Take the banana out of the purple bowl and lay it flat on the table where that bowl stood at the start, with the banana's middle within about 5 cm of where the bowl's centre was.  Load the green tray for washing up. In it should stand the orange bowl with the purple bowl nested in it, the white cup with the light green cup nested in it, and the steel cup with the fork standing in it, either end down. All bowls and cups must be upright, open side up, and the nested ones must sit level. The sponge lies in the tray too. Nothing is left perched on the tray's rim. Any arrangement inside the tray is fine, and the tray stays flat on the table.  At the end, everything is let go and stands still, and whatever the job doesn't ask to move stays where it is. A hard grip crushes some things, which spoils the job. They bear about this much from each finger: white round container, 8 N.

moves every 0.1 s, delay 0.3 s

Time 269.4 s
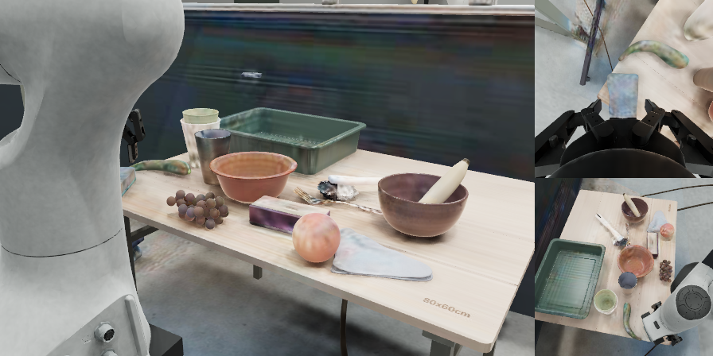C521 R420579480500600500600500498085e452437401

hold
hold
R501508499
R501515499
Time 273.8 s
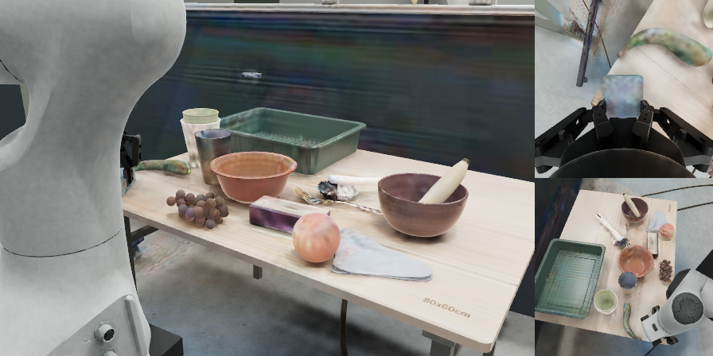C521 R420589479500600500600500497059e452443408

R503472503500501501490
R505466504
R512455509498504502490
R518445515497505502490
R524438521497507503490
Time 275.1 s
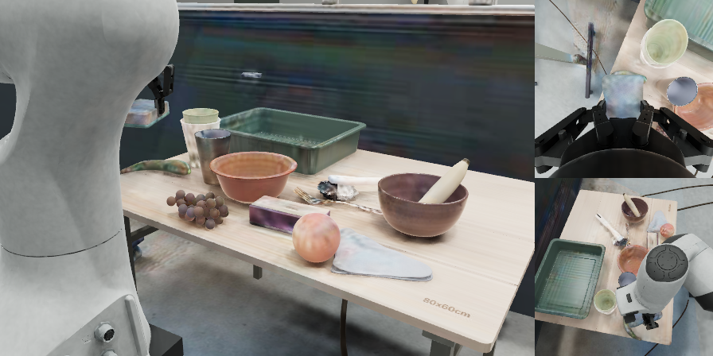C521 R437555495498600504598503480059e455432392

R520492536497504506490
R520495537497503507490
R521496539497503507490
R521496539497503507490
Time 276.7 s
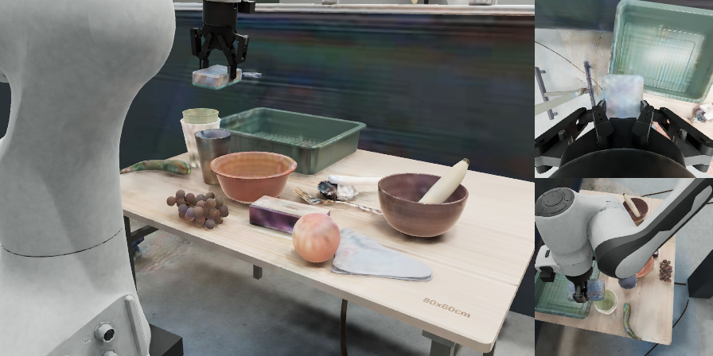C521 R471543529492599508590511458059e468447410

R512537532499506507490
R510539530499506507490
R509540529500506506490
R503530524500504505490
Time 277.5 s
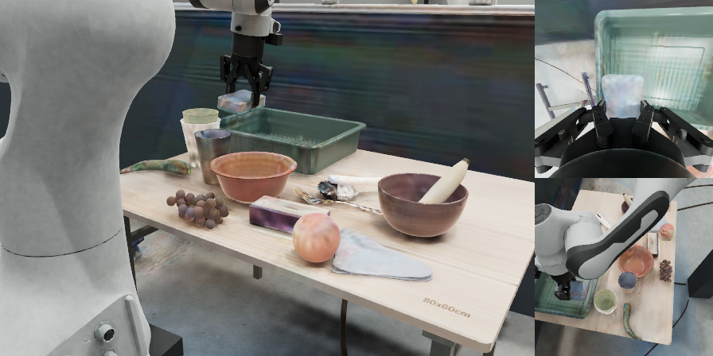C521 R484561543487599509584516448059e475466423

R497519517501502503490
R495518516501502503490
R495516515501502503490
R495516514501502503490
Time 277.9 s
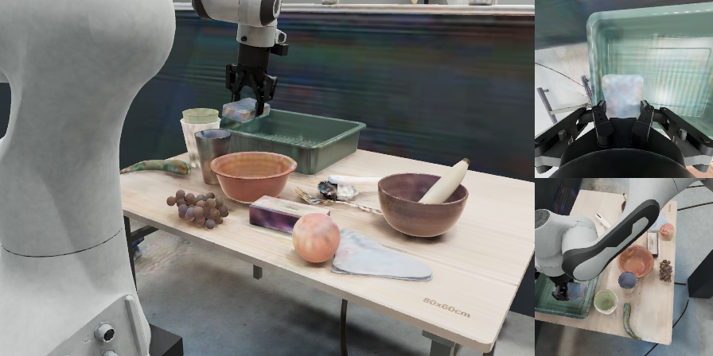C521 R486567546486598510582517445059e476472425

R495515514501502503490
R495515514501502503490
R495515513501502503490
R494514513501502503490
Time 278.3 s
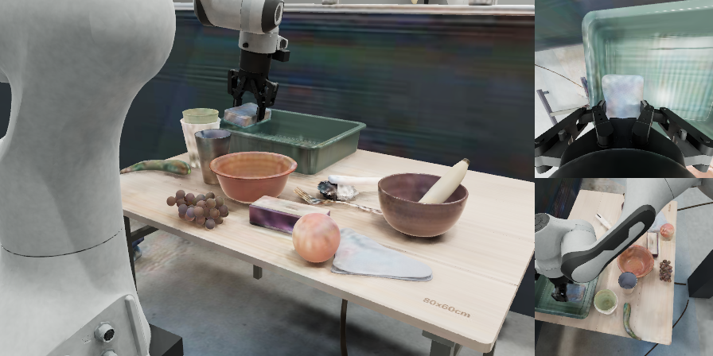C521 R487570547486598511581518444059e477475427

R494511512501502503490
R493508511501501503490
R493506510
R492505510
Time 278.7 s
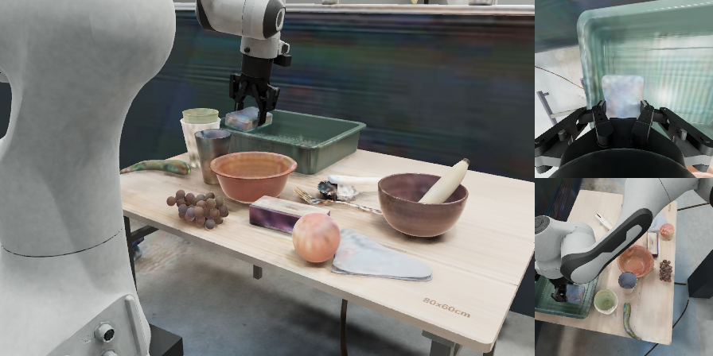C521 R488573548485598511580518443059e477478428

R492505509
R493505508
R496503505
R499501503
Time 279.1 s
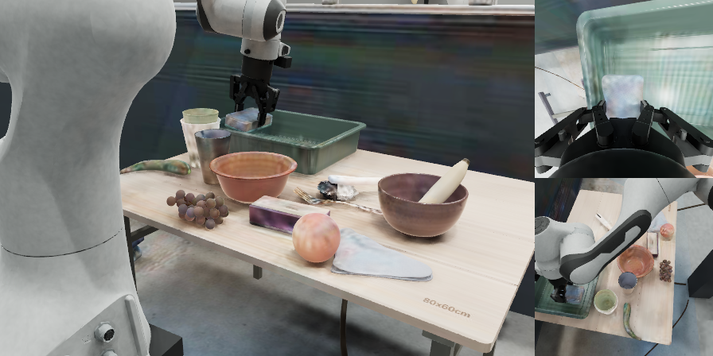C521 R488573549484598511580519443059e477479428

R502499501
R502498499
R501498497
R500498496
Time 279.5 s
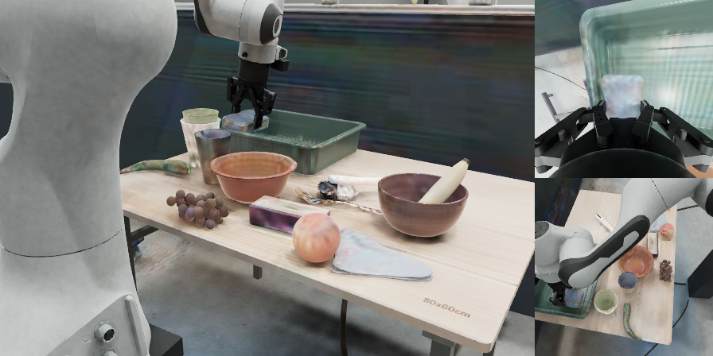C521 R485575551483598512579521442059e476482429

R499499497
R499499497
R500499498
R500499498
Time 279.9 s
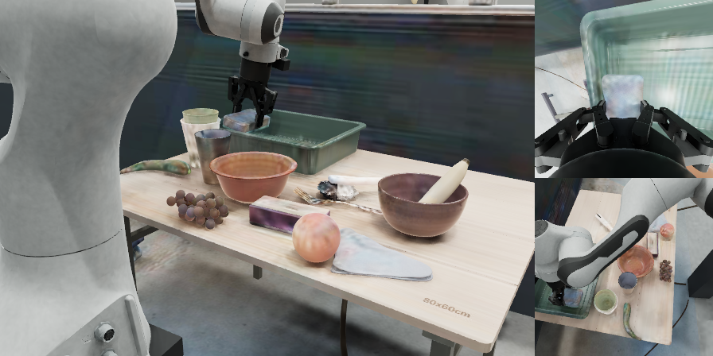C521 R486575551483598512579521443059e476482430

R500499498
R498509496
R497517494
R496523492
R498520494
R499519497
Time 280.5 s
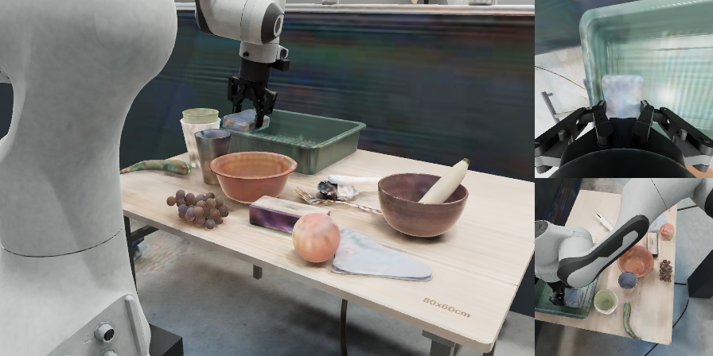C521 R486575551483598511580521443059e476482430

R500517498
R500516499503501499490
R500515499503501499490
R500514499
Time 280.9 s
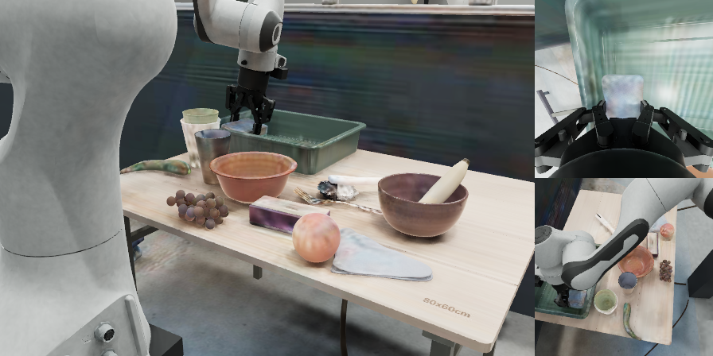C521 R485580548482598509580520443059e476483430

R500514499
R500514500
R500513500
R500510501
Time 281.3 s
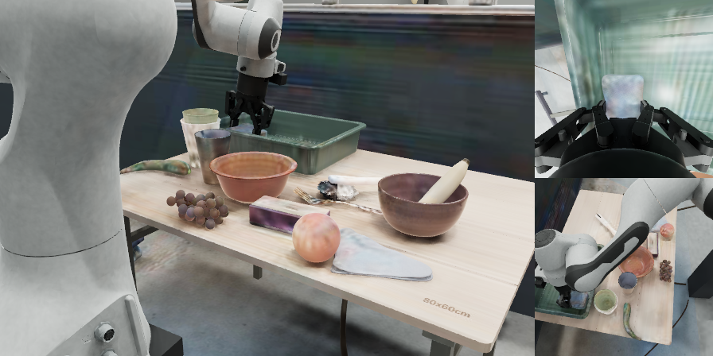C521 R484583548483598510580520443059e476483430

R501507501
R501505502
R502504502
R501504501
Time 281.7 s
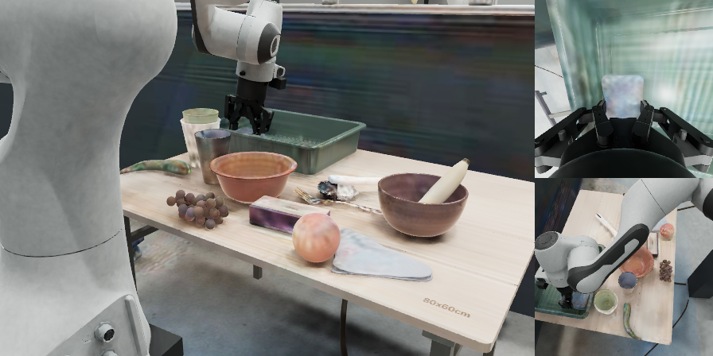C521 R484586547482598510580520443059e476483430

R501503500
hold
hold
hold
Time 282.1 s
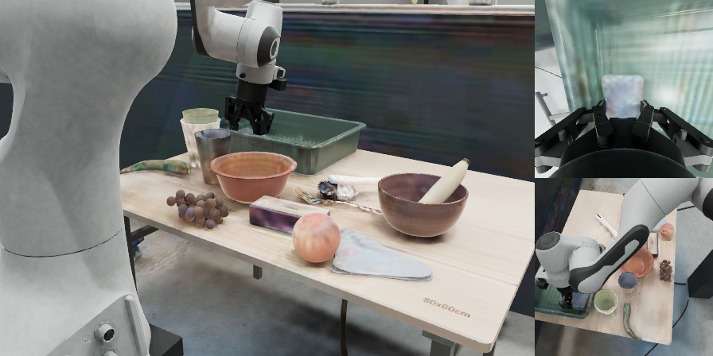C521 R484587548483598512579521443059e476484430

hold
R500500499499500500515
R500500499499500500515
R500500499499500500515
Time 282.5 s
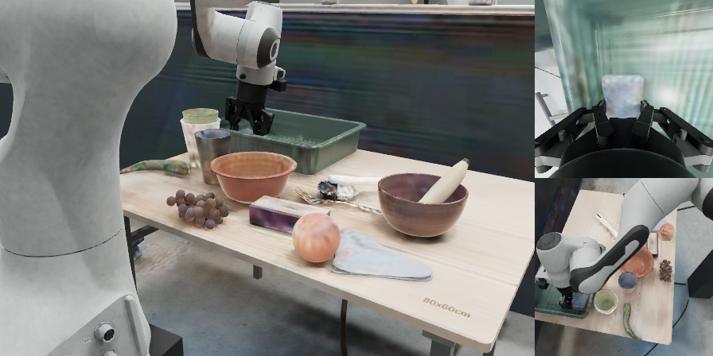C521 R484587548483598512579521443059e476484430

R500499499499500500510
hold
hold
hold
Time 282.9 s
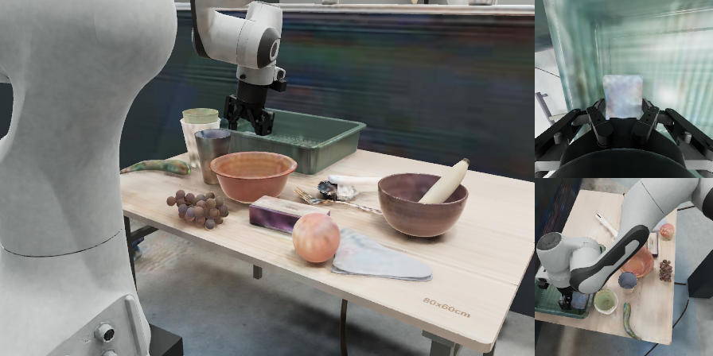C521 R484587548483598512579521443073e476484430

hold
hold
hold
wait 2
R501493500
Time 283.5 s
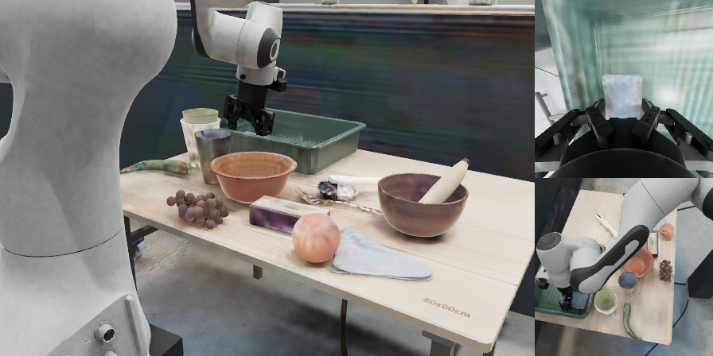C521 R484587547483598512579521443074e476484430

R502488500
R504479498
R505472496
R502466493502502498500
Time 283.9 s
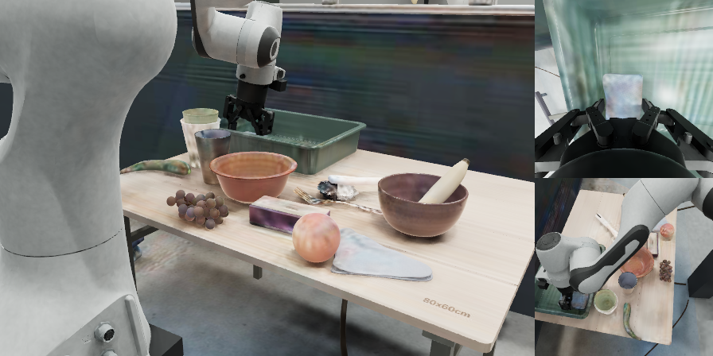C521 R484587547483598511579521443074e476483430

R498464489504503496500
R489463481507507491511
R481462475511511487511
R475464468512514483509
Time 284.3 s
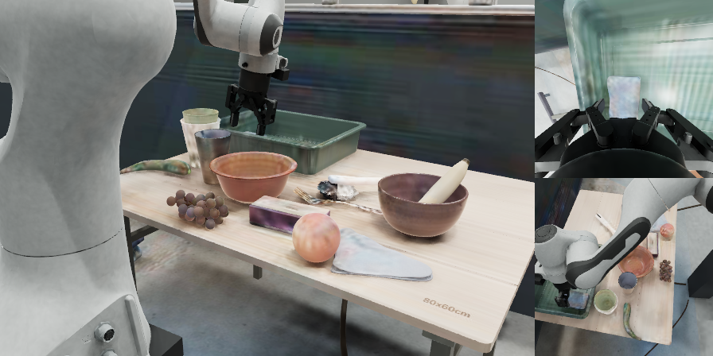C521 R486579548484598513579521443074e476479428

R473466461512515481500
R473467458512515480500
R475467457513515481500
R477468458513515482500
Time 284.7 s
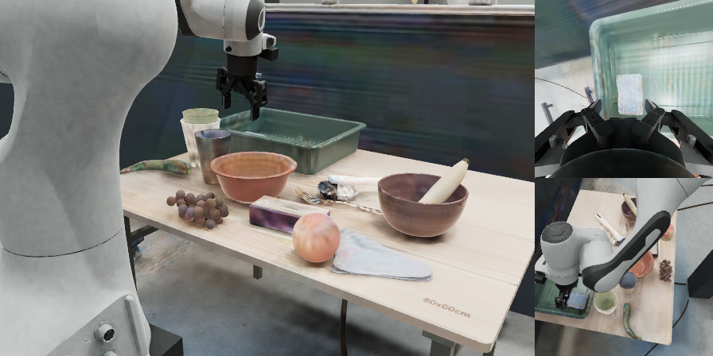C521 R481568547496597524576518438085e471464423

R478469460514515483500
R477471462513515484500
R475474463513514485500
R473479464513514485500
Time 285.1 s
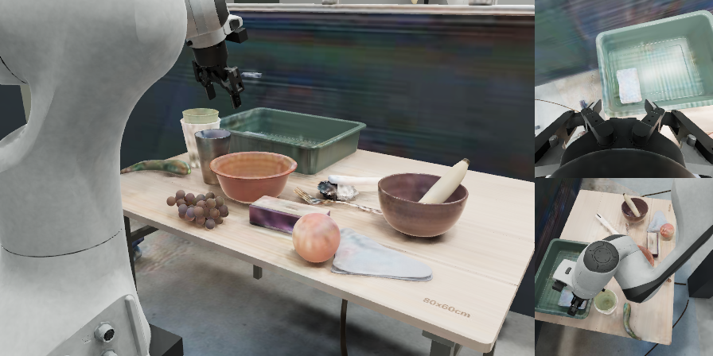C521 R474561540518593532572510431085e458451416

R472483464512514484500
R472490463511515483500
R472495465510515483500
R481497474508511489500
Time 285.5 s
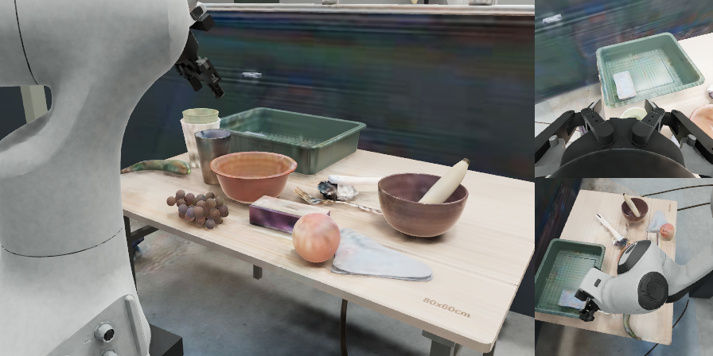C521 R466553531541583539564505423085e443443408

R484501477507509490500
R490503480506508491500
R492504481505508491500
R493506485504507493500
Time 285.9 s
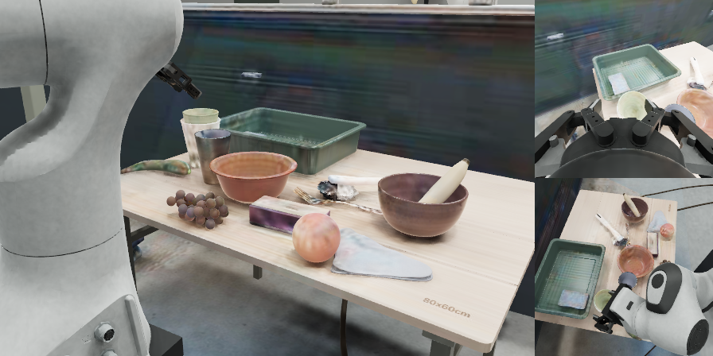C521 R456551522561568540553502415085e431442402

R493508489504506493500
R496509492503506493500
R497510494503505493500
R497510496503505493500
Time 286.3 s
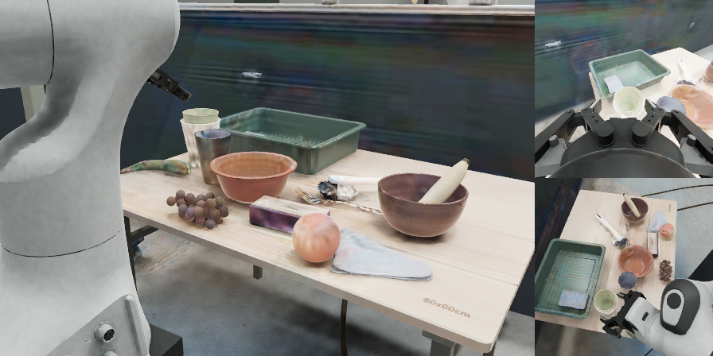C521 R452552517569561538548501412085e427442401

R496509498504504493500
R496508499504504494500
R496508500503504494500
R497505502503503496500
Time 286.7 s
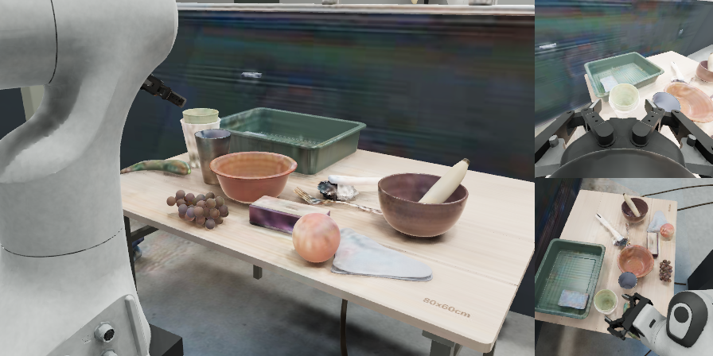C521 R451554514575556536543499410085e423444401

R498504503502502498500
R499503503
R500502502
R500502502
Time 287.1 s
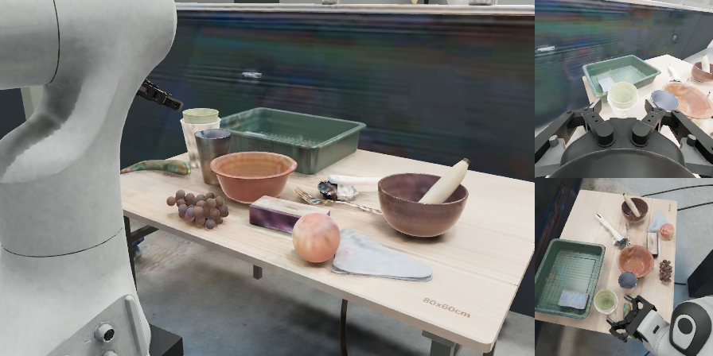C521 R450555513579551535541499409085e420446402

R500502501
R500502501
R500502500
R500502500
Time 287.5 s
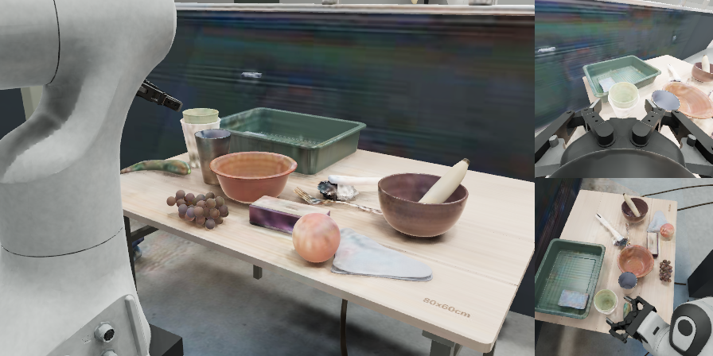C521 R450556513579550535541499409085e419447403

R499502499
hold
hold
hold
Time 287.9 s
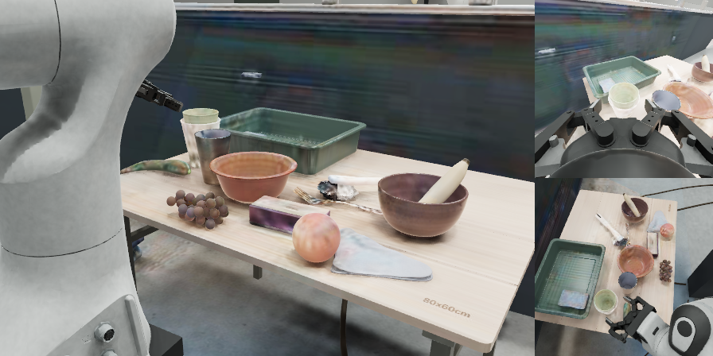C521 R450556513579550535540500409085e418447403

hold
hold
R501512501
R501524501
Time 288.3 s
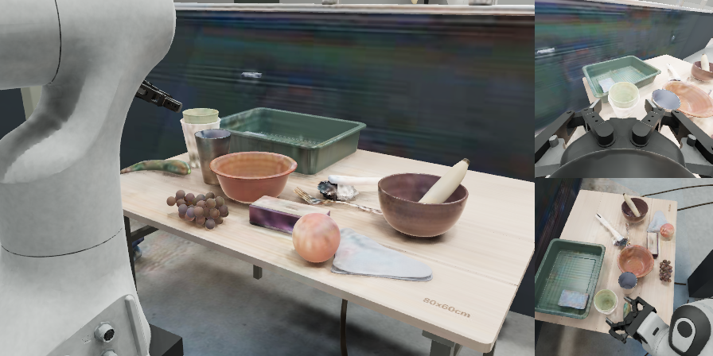C521 R450556513580550534540500408085e418448403

R502536501
R502543502
R505545505
R508544508
R514537511
R517530513
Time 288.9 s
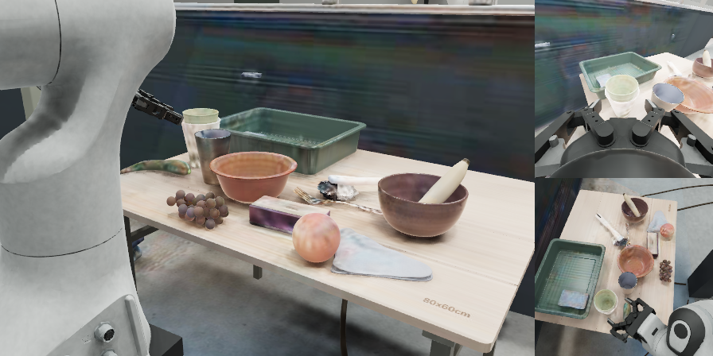C521 R451563512580550534540499408085e416451405

R514520512
R513515512
R511511512
R510510511
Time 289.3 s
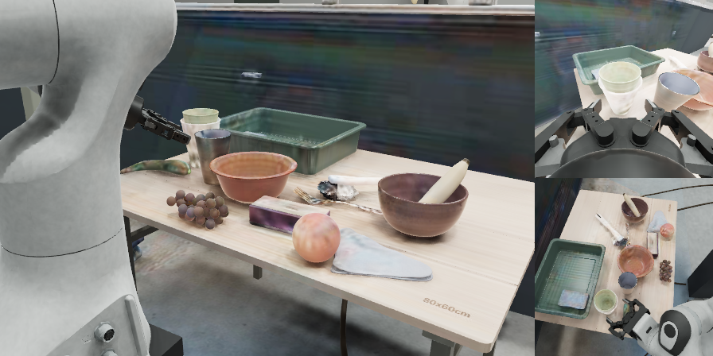C521 R454573513580549533539499408085e413458410

R509509510
R508508509
R508508509
R508508509
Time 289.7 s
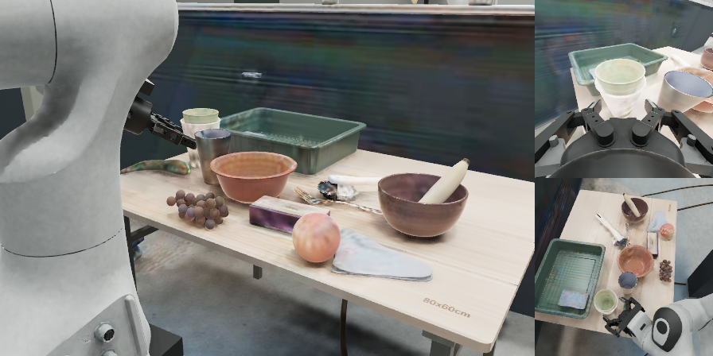C521 R458577515580550532538499407085e414461413

R509508509
R507507508
R505505507
R503504506
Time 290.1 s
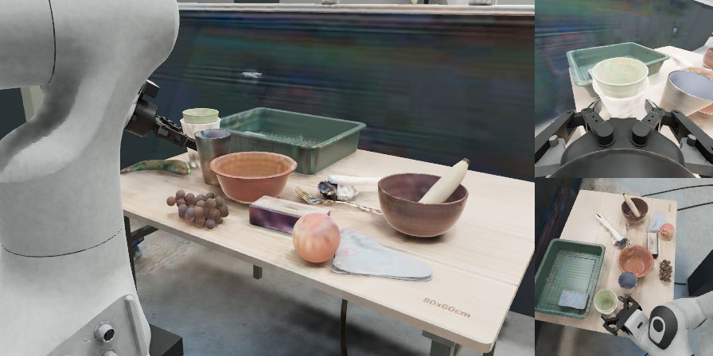C521 R460578516580550532538499407085e415462414

R502503506
R501503504
R501502502
hold
